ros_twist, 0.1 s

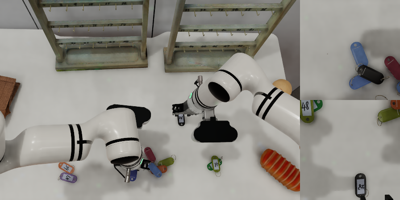R 414 -133 77, 13 11 -98, -3 99 11, 32. L 263 10 65, -1 -3 -100, -15 -99 4, 21. Camera 151 3 866, 36 -5 -93, -2 -100 4

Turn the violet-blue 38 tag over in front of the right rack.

right_twist: {linear: {x: -0.076, y: 0.015, z: 0.076}, angular: {x: 0.66, y: -0.08, z: -0.06}}
right_gripper: {position: 0.036}
left_twist: {linear: {x: -0.011, y: -0.002, z: 0.094}, angular: {x: -0.63, y: 0.03, z: 0.03}}
left_gripper: {position: 0.015}
